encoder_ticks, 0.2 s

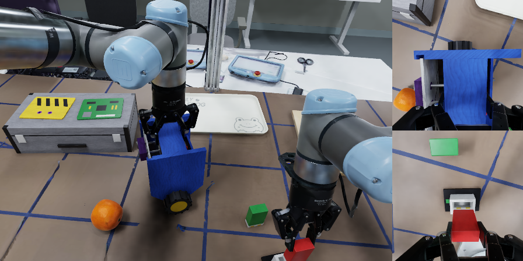R joints 101 -103 132 -104 -92 -5, 241 -197 120, -27 -7 -96, 28 -96 -1, 45. L joints -106 -96 -106 -68 91 -34, 453 110 189, -1 1 -100, 33 -94 -1, 61. Camera -30 24 642, 76 3 -65, 7 -100 4
3198,875,3548,867,1005,1986,45,842,959,845,1270,3083,1658,61

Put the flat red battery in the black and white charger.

3198,886,3557,847,1006,1987,5,842,959,845,1270,3083,1658,21
